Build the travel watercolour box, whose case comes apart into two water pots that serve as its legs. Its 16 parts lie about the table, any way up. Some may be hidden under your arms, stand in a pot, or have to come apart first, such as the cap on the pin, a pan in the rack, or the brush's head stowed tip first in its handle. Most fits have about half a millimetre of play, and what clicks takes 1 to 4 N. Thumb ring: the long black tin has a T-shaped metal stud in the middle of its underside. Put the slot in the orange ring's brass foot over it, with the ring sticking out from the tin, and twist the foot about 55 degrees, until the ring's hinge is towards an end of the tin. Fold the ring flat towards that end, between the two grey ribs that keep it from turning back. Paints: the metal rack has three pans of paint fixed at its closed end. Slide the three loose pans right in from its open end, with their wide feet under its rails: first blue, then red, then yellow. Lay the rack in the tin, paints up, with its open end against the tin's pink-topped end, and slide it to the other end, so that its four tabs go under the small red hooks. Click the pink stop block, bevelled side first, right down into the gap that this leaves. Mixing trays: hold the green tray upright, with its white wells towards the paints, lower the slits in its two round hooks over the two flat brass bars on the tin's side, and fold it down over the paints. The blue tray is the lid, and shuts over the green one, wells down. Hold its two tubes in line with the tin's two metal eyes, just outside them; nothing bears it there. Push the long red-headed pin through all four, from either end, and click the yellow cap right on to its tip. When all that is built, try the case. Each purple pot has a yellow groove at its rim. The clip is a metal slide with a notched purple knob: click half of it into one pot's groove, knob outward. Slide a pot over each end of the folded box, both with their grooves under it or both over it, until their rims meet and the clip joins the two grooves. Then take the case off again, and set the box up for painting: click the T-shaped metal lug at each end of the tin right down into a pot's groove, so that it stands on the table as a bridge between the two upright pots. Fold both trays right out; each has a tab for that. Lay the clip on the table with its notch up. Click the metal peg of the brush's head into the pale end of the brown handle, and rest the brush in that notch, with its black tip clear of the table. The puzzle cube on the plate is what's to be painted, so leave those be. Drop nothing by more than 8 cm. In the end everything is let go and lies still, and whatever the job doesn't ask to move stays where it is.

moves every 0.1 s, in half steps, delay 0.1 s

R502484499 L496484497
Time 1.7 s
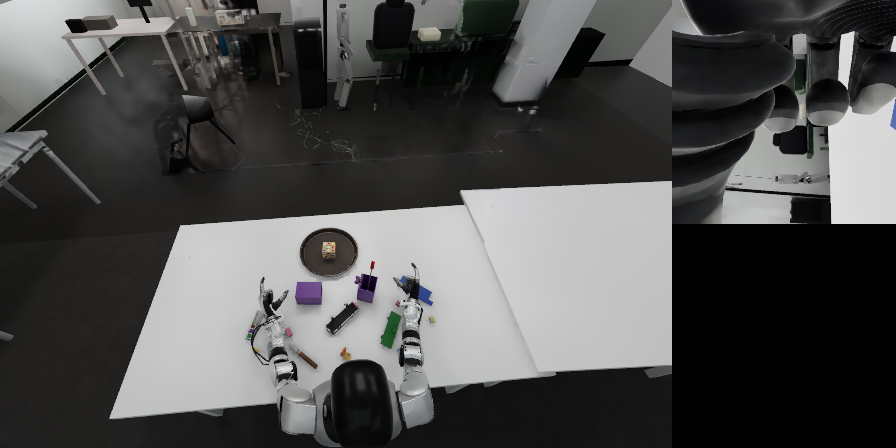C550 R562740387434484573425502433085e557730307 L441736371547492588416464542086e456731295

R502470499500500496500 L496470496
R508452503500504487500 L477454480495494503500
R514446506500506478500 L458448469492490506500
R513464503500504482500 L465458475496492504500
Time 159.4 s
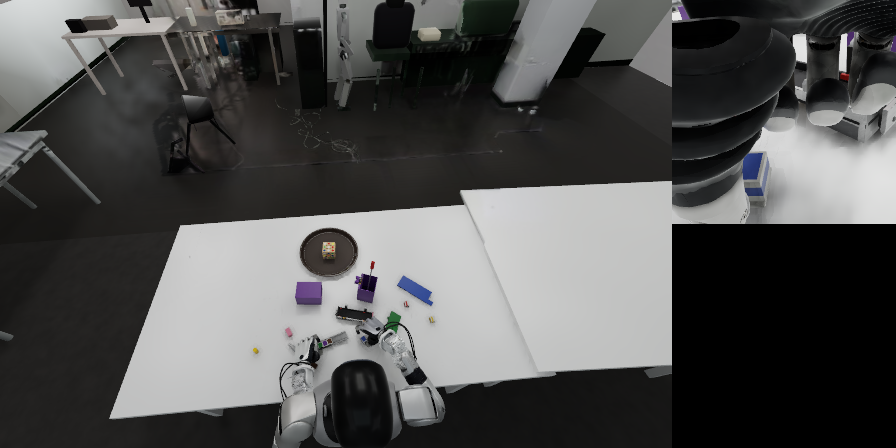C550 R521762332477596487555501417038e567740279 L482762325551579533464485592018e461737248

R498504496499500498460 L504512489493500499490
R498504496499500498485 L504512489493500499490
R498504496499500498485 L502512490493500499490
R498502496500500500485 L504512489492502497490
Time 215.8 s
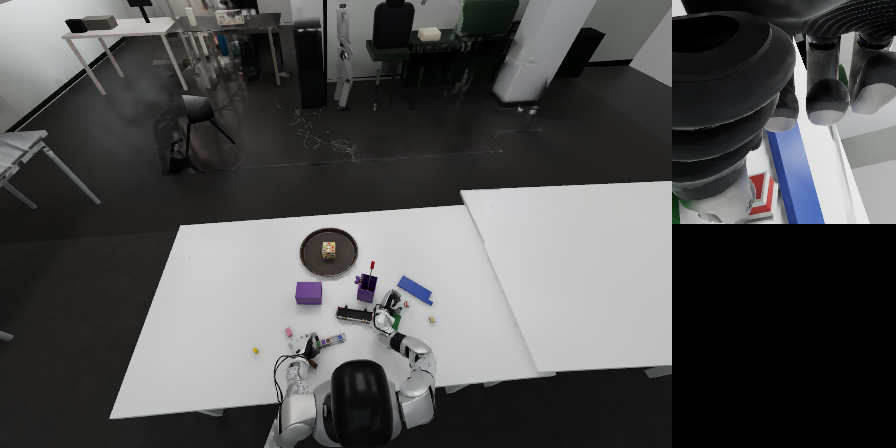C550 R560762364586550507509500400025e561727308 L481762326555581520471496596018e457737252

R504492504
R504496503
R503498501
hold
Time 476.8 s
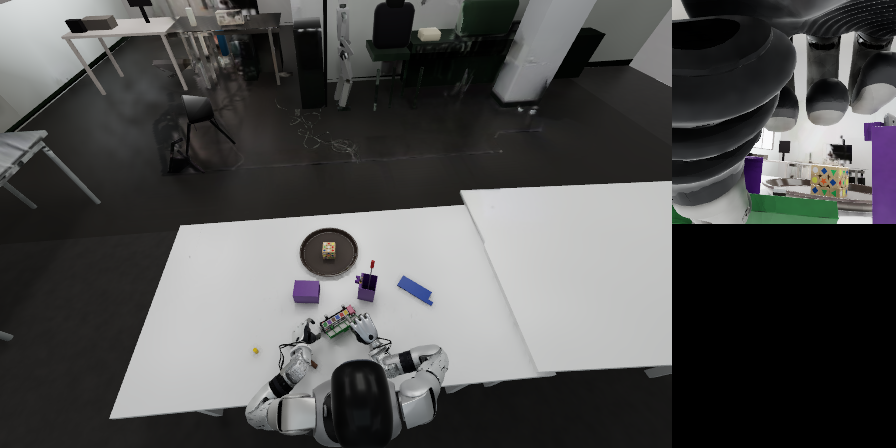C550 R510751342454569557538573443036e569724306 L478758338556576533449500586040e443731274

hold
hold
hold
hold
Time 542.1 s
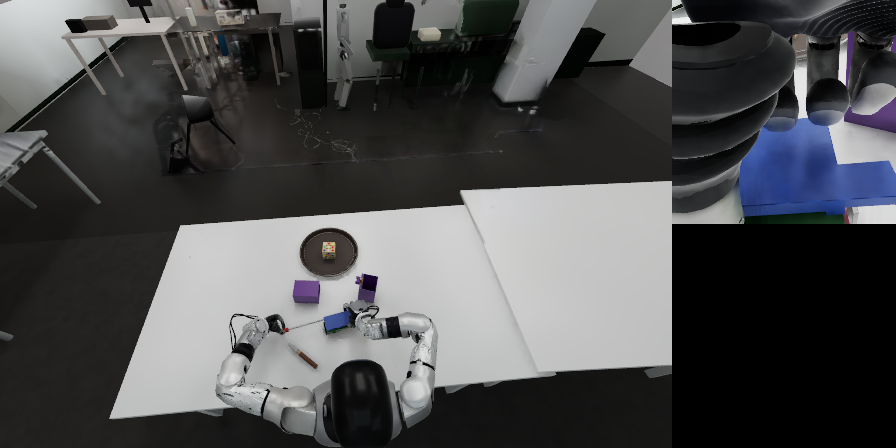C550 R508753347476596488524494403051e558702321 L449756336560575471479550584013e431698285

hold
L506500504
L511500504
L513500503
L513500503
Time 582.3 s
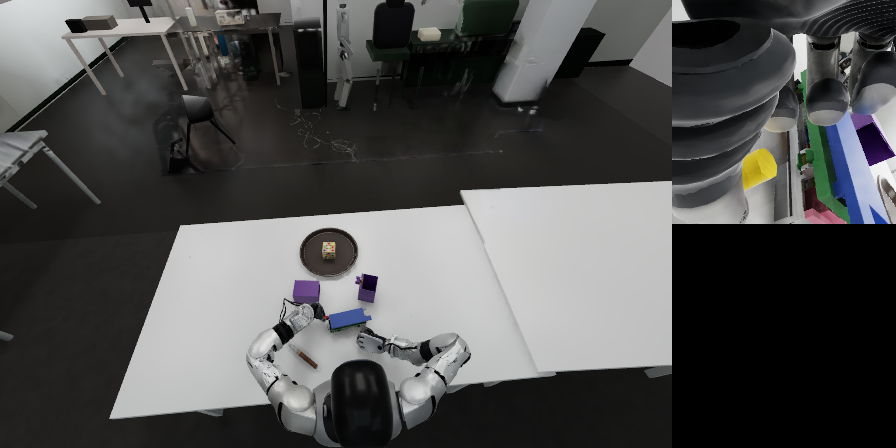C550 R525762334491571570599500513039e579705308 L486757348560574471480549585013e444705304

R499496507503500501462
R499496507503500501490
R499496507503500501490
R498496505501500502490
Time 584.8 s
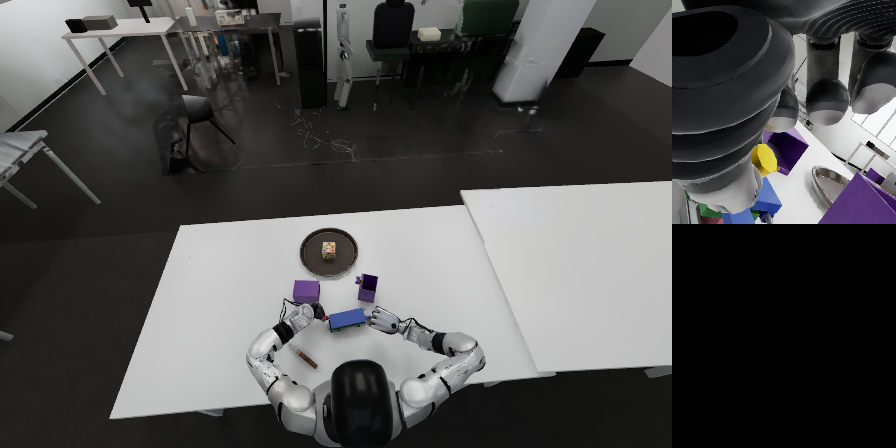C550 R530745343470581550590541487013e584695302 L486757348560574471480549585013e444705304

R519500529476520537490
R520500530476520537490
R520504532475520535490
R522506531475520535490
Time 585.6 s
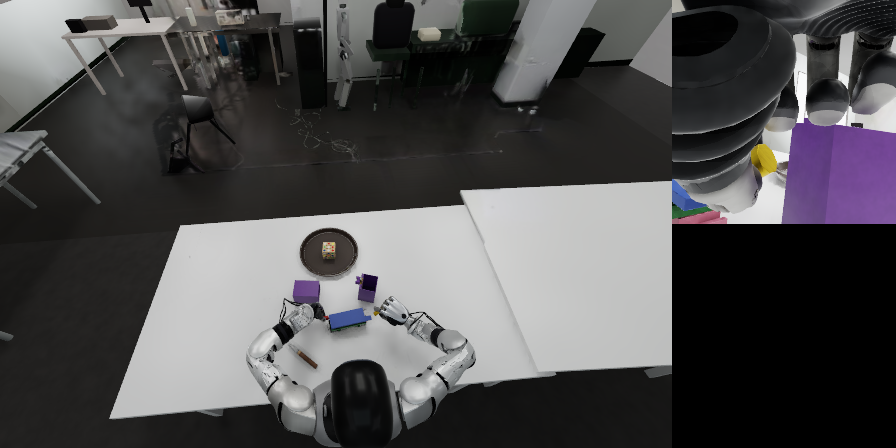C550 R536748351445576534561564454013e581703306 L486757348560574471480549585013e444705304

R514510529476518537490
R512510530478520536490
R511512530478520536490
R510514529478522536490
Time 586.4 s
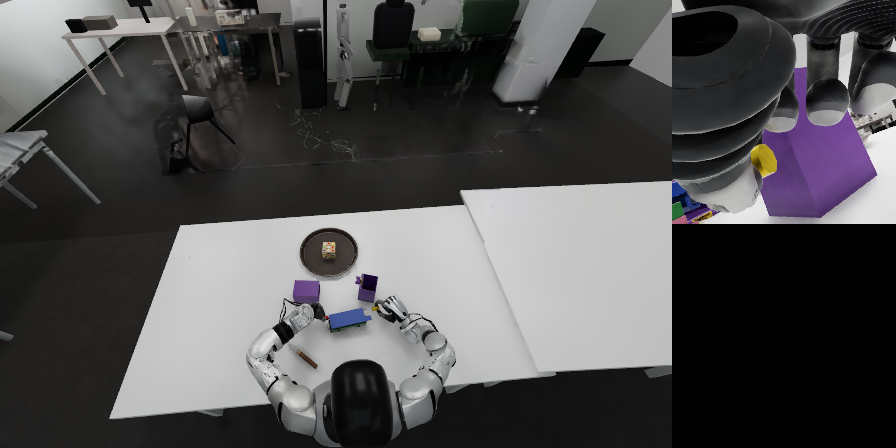C550 R535755357423558526524564427013e573717308 L486757348560574471480549585013e444705304

R502500508496506506490
R498502505497506504490
R491504504497506504490
R490506503497504504490
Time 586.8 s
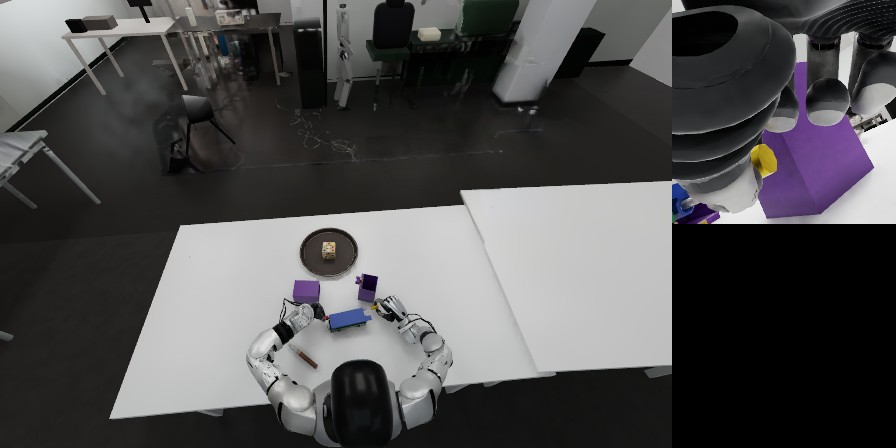C550 R534755358422556527519563424013e571719308 L486757348560574471480549585013e444705304

R494504501
hold
R506502504
R506502504
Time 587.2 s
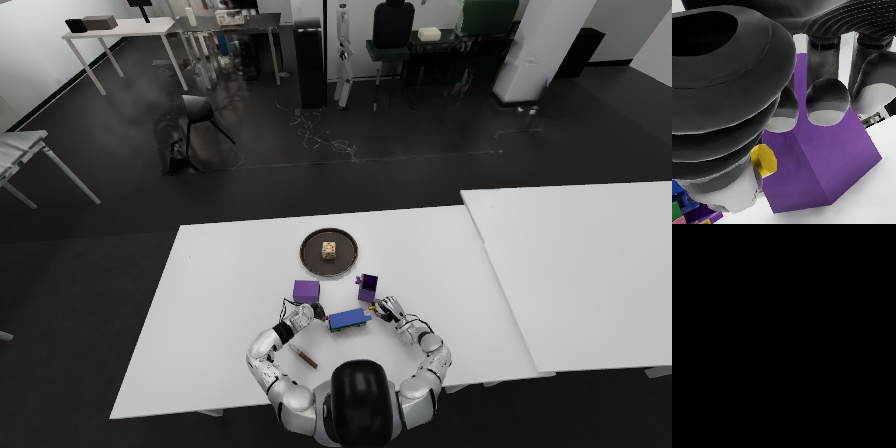C550 R532756358421555527517562424013e571720308 L486757348560574471480549585013e444705304

R506502504
R504500503
hold
hold
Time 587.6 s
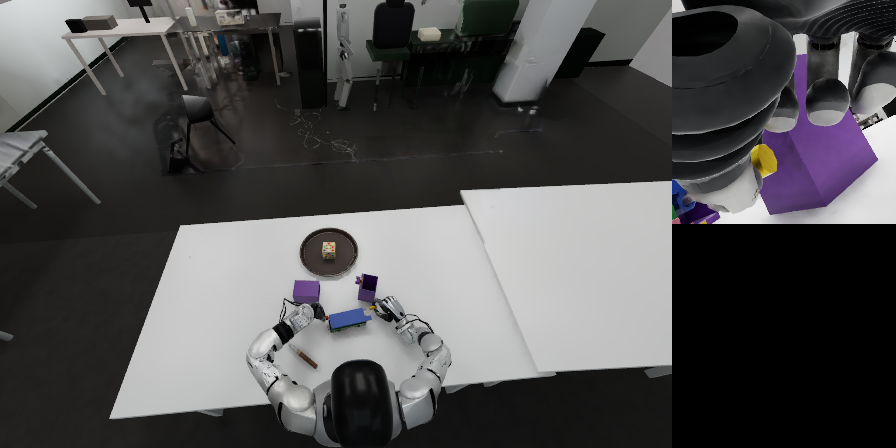C550 R533756358421555527517562424013e571720308 L486757348560574471480549585013e444705304

hold
R499500498
R496498497
R494498496
R492498497
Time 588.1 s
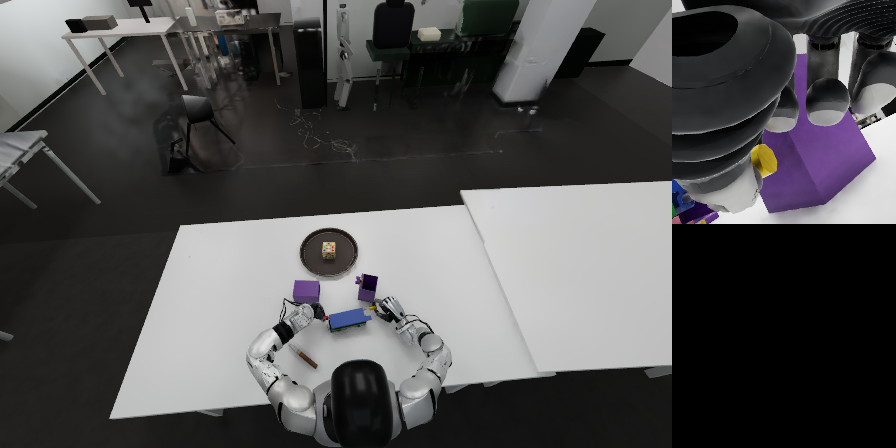C550 R533756358421555528516562423013e571719308 L486757348560574471480549585013e444705304

R492496497
R492496497
R490496498
R490498498
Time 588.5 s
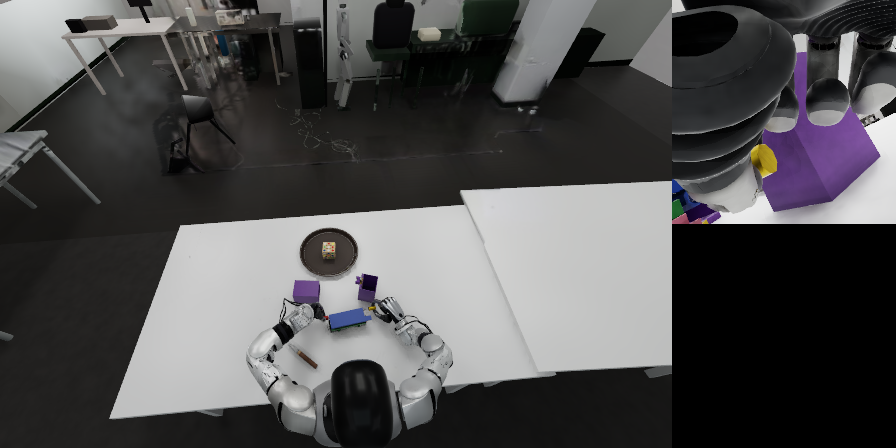C550 R532756358421555528516562423013e572719308 L486757348560574471480549585013e444705304

R493498499
R496498500
R497496499
R497496499
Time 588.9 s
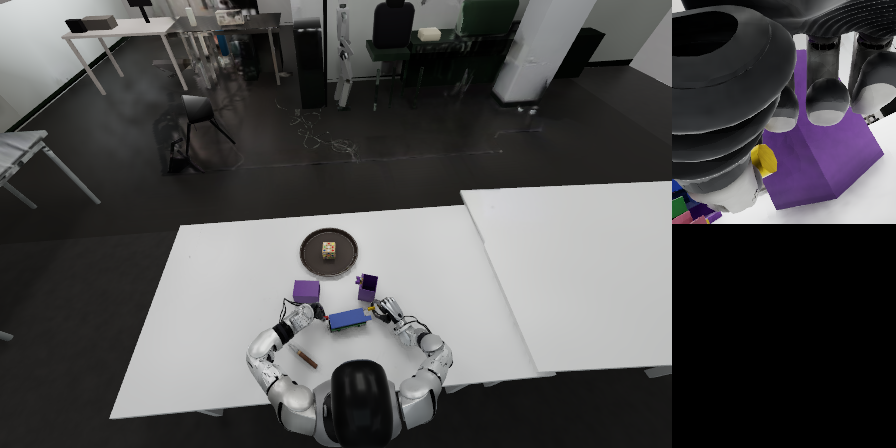C550 R531756358421555528516562423013e572719308 L486757348560574471480549585013e444705304

hold
hold
hold
hold
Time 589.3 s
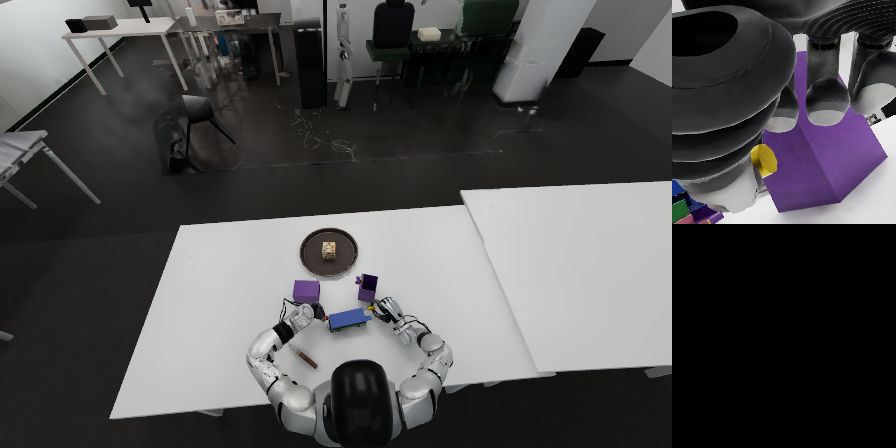C550 R531756358421555528516562423013e572719308 L486757348560574471480549585013e444705304

hold
R497500499
R495500498
R492500497
R492500497
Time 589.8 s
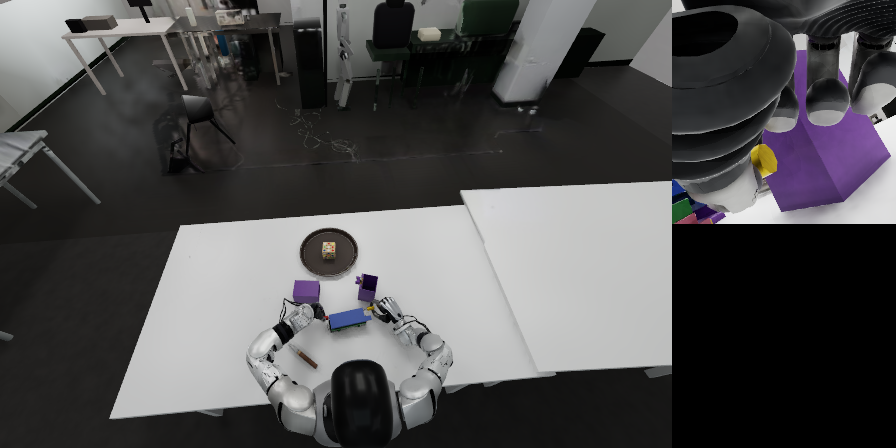C550 R530756357421555528516562424013e572718308 L486757348560574471480549585013e444705304

R493500499
R493500499
R491500500
R490500498
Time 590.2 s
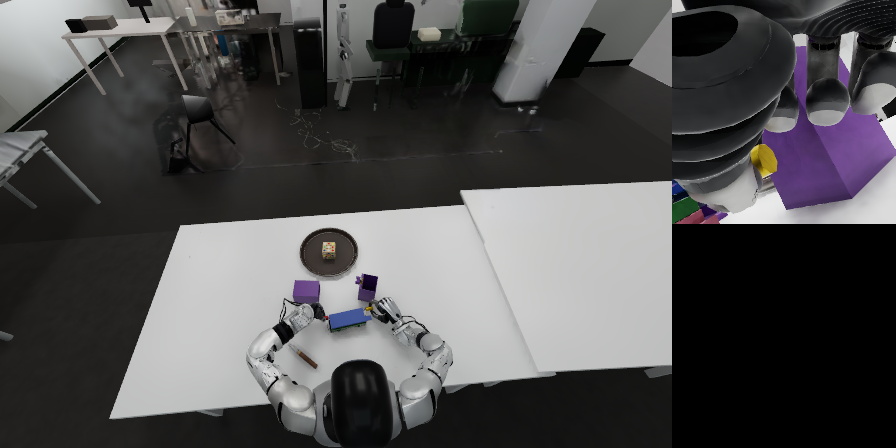C550 R529756357421555528517562424013e572718308 L486757348560574471480549585013e444705304

R490500498
R489500496
R490500498
R490500498
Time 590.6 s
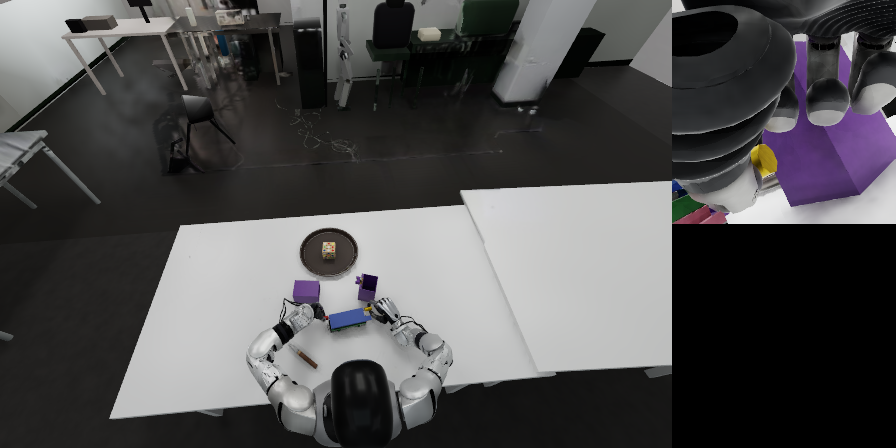C550 R528756357422555528517562424013e572718308 L486757348560574471480549585013e444705304

R493500499
R496500500
hold
hold
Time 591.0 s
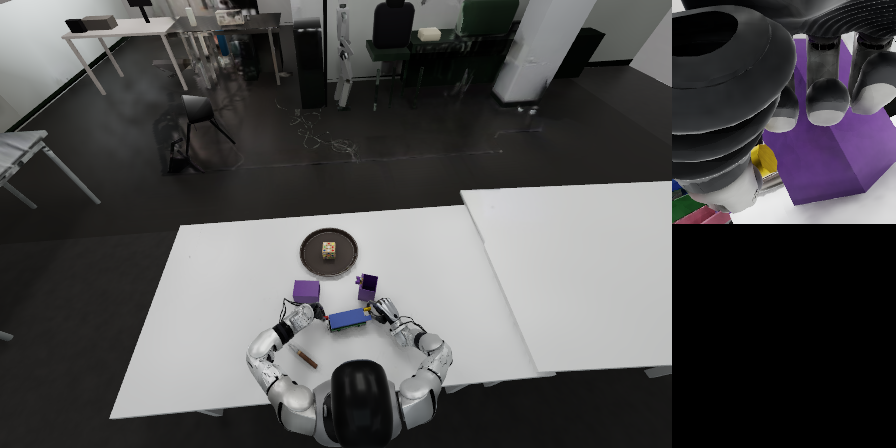C550 R527756357421555528517562424013e571718309 L486757348560574471479549584013e444705304

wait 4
R497498499 L503500501
R492498497 L504500500
R492498497 L505500502
R492498497 L507500501
R492498497 L507498501
R488498499 L509498500
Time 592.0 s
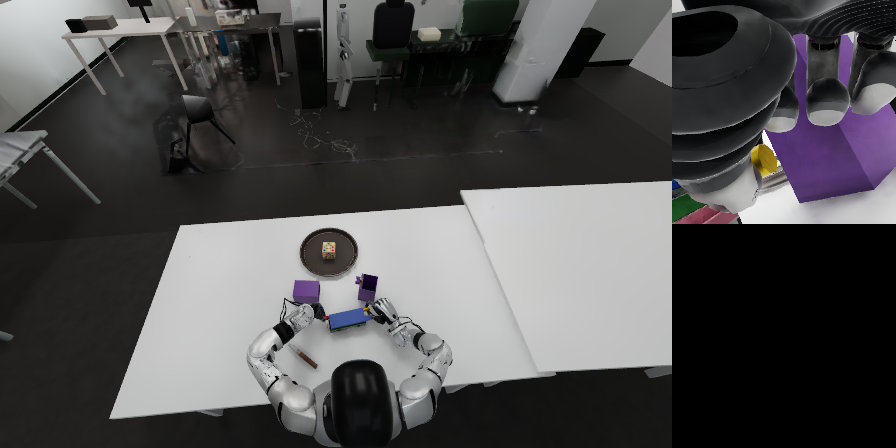C550 R526756356422556528517562424013e571718309 L486757348560574471479549584013e445706305

R487498497 L510498502
R488498495 L510498502
R488498493 L510500502
R486498494 L510498502
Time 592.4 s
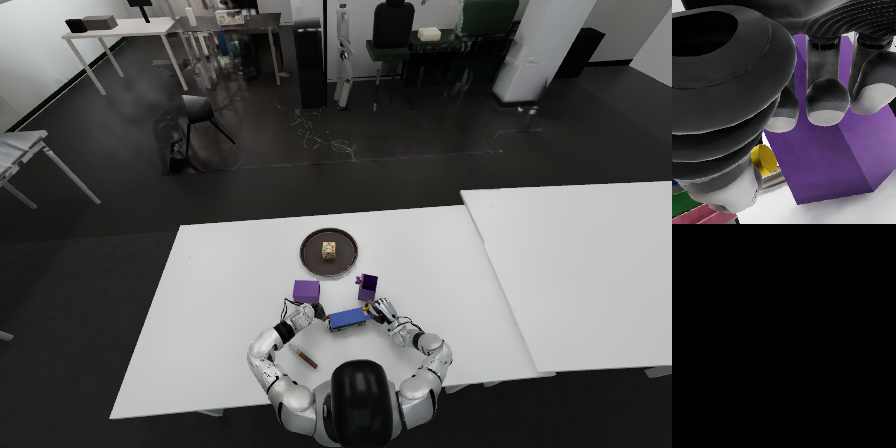C550 R526756357423556530516563424013e571718309 L486757348560575472478549584013e445706305

R486498494 L510498502
R488498493 L512498501
R488498493498496505490 L512498501
R488498493498496505490 L509498500
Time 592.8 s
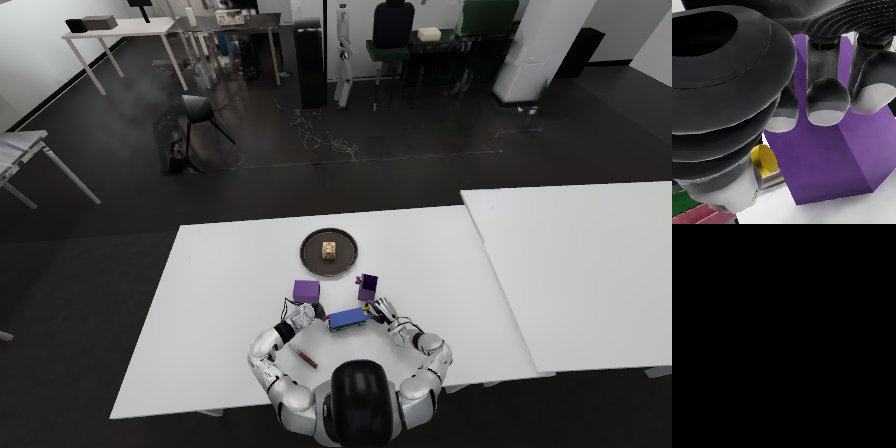C550 R526756357423556530516563424013e571718309 L486757348560575472478549584013e445706305

R488498493498496505490 L507498501
R490498494 L509498500
R493498495 L507496501
R493498495 L505496502
R493498495 L505498502
R493500495 L505498502
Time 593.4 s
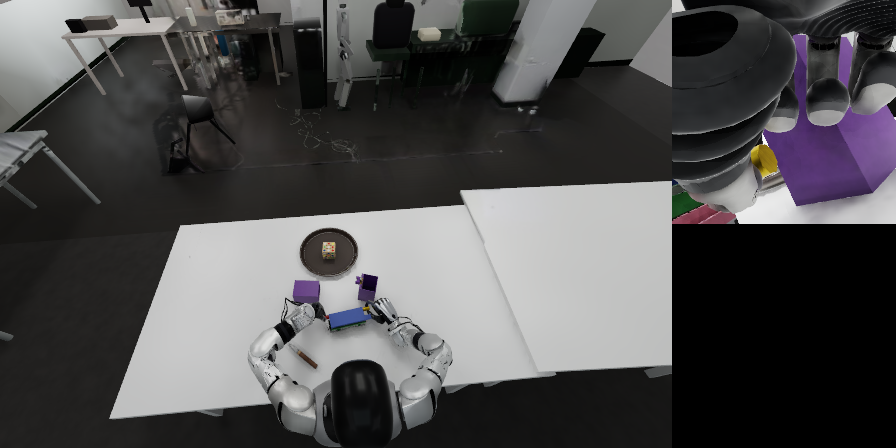C550 R526756357423556530515563424013e571718309 L486757348560575472478549584013e445706305

R493500495 L505496502
R493500495 L504496500
R493500495 L504498500
R493500495 L507496501
R493500495 L507498501
R494500496 L505496502
R491500495 L507498501
R488500495 L510498502
R487500495 L510498502
R486500494 L513498503
R486500494 L512498501
R486500494 L512498501
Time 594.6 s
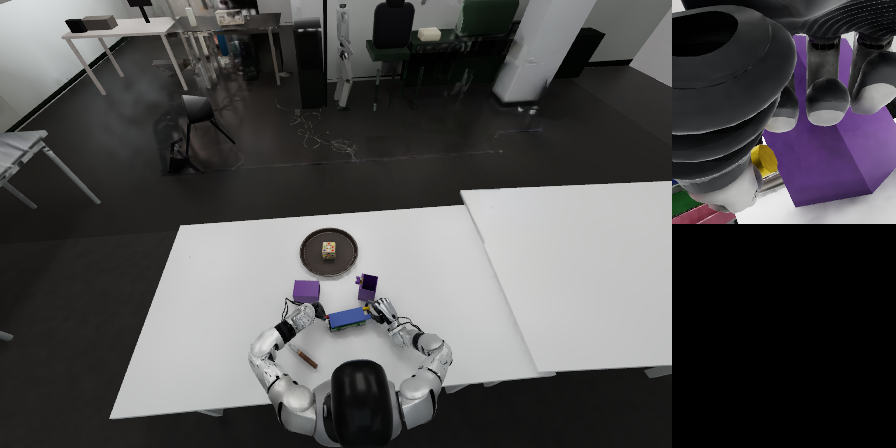C550 R526756357423556531515563424013e571718309 L486757349559576472477549584013e446706305

R488500493 L513498500
R487500491 L513498500
R488500493 L513498500
R487500491 L513498498
R487502491 L513498498
R487502491 L513496498
R488500493 L513498498
R487502491 L513498498
R487502491 L513498498
R488500493 L513498498
R488502493 L513496498
R488502493 L513496498
R488500493 L513498498
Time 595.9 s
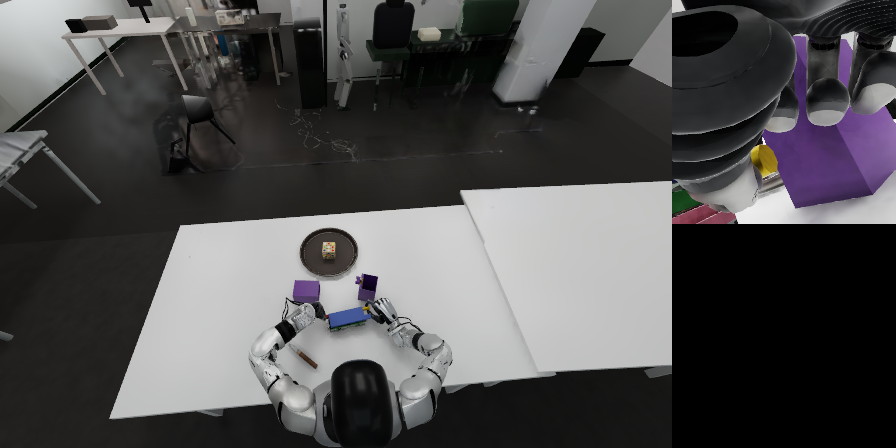C550 R526756357423556532514563424013e571718309 L486757349559576473476549584013e446706305

R490502494 L509498500
R494502496 L506498499
R496502497 L503500501
R502504499 L503500501
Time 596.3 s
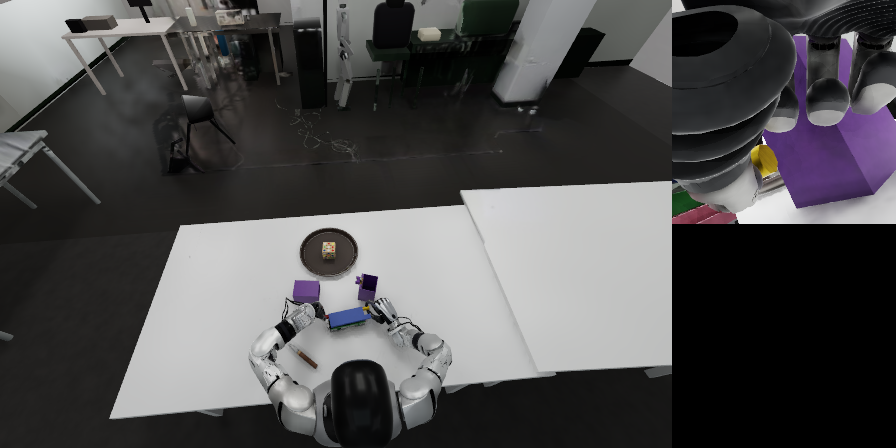C550 R526756357422555531514563424013e571718309 L486757349559576473476549584013e446706305

R502504499 L504500498
R502506499 L504500498
R502506499 L504500498
R502506499 L505500497
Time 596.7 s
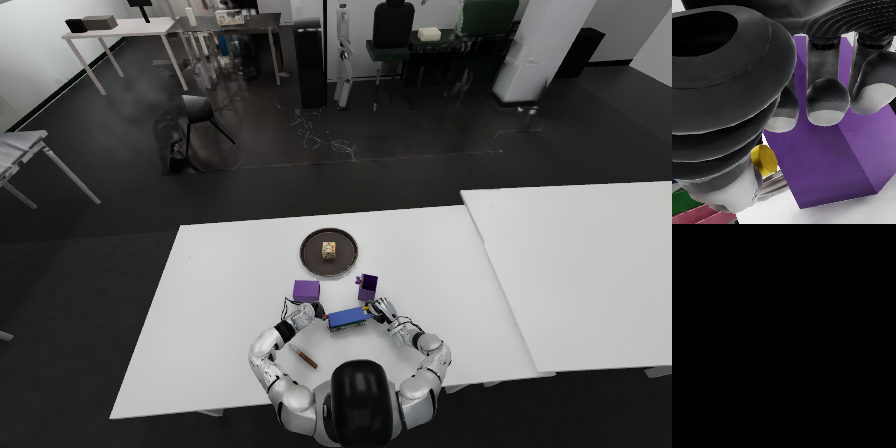C550 R526755357421554530514563424013e571719309 L486757349560575472477549584013e446706305

R502506499500500496517 L505500497501504497516
R502506499500500496517 L505500497501502497516
R502506499500500496511 L505500497499502498510
R519504511502506495500 L489506496
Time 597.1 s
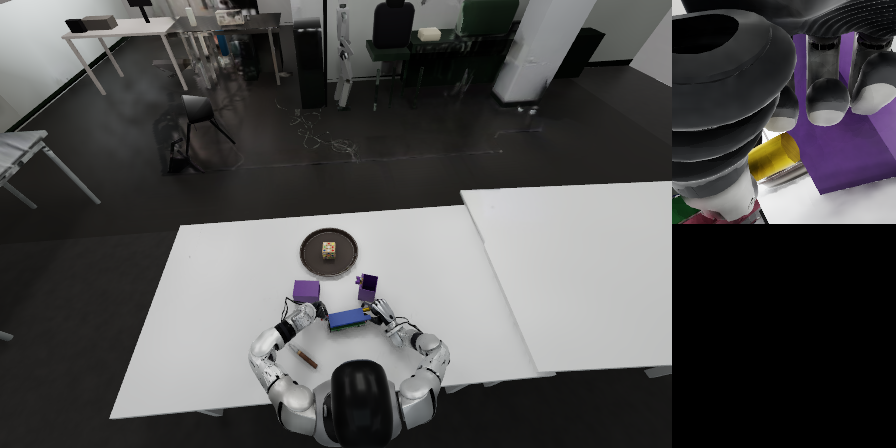C550 R523756355419553526517562423022e570719309 L488757349561574472481548585021e446706305

R518504509502506495500 L490506498
R512502505 L491504500
R506500504 L491502500
L494502501
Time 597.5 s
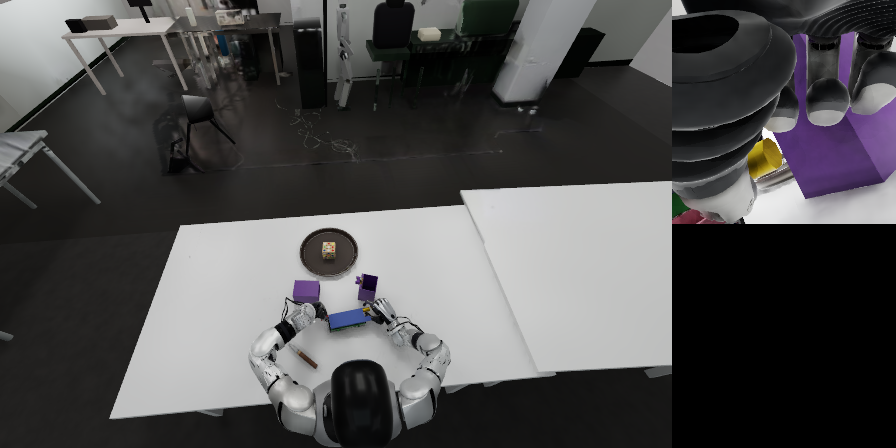C550 R525756357421555528517562424023e570719309 L487757349561574471480549585022e446706305

L496502500
hold
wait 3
R516496501 L492488506
R534490501 L483474511
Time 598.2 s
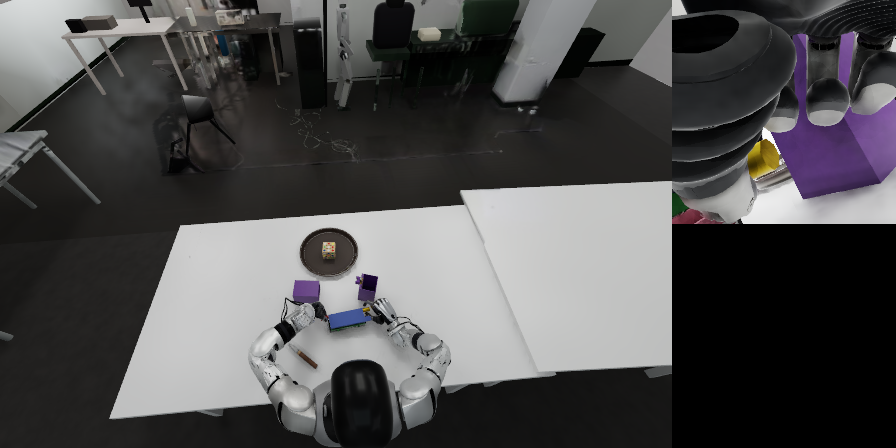C550 R525756357421555528517562424023e571719309 L487757349561574471479550584022e445706305

R542486499 L476466514503502501500
R543488497 L475464512
R528476488496502491500 L465466506506514504500
R515462481492504484500 L456464502512522505500
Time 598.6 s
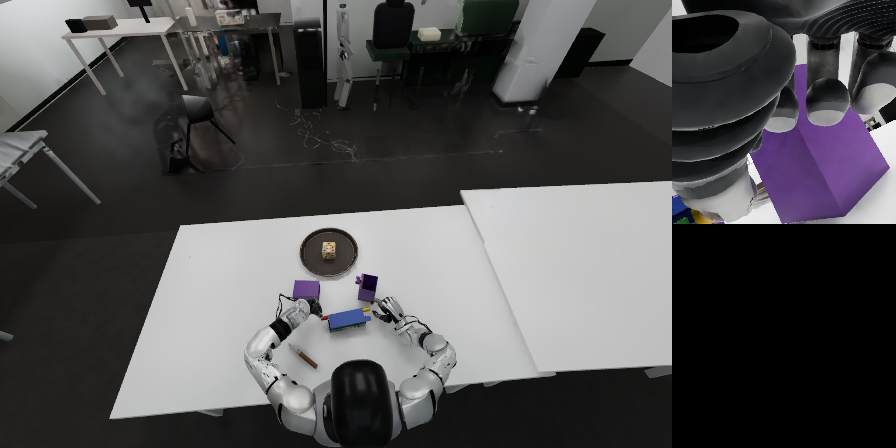C550 R533753357422555529515562423023e575715307 L482752351560575471480549585022e443702304

R489452474489508474540 L450468494517530507500
R469456469485510470540 L454472489520536508500
R457462468482514464533 L460478486520540508500
R453470468481514462519 L459484485519540511500
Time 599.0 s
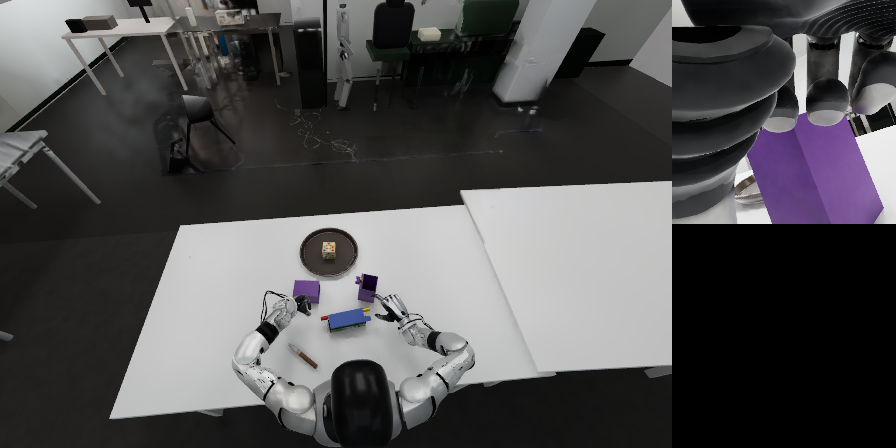C550 R533744354434568531520556420065e581703305 L471746350551581471491539592022e438697298

R449480469482516460508 L462486481519540511500
R453484472482518460500 L462488481520540508500
R452488475484518459500 L464490482520540508500
R453492477484518459500 L464492482520540508500
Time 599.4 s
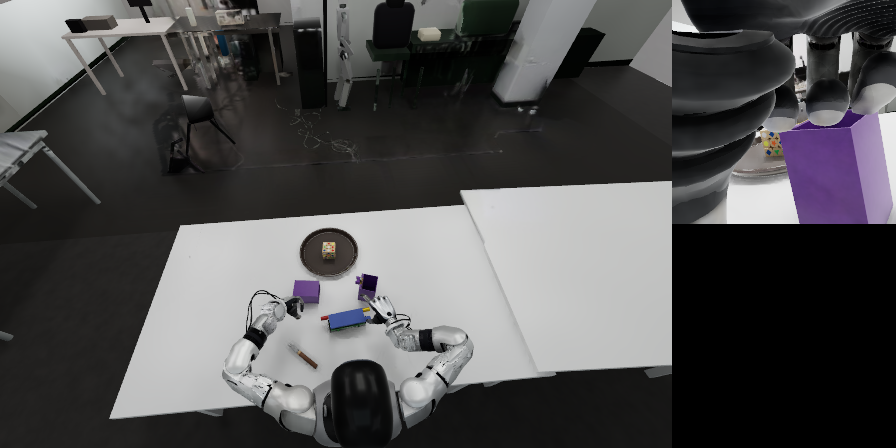C550 R523739349455585528524542412076e577697310 L464744347539587470511528595022e434695292

R454500483486520458500 L464492482521538510500
R457506486489522459500e392552549 L463494480521538510500
R463518494490520462500 L464494482520536508500
R478524500493518468500 L470494484517530507500
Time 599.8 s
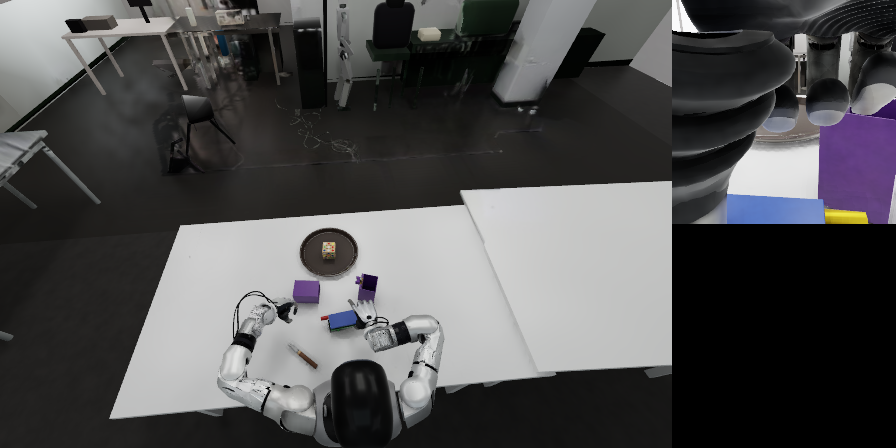C550 R512741344479595523525528407076e561701320 L457743344527592473531518593022e432694289

R484522504495514476500 L477494489515524504500
R490526503495510485500 L480492492513520503500
R496524504497506490500 L484492495510516502500
R494520505e479486504 L486494494510512502500
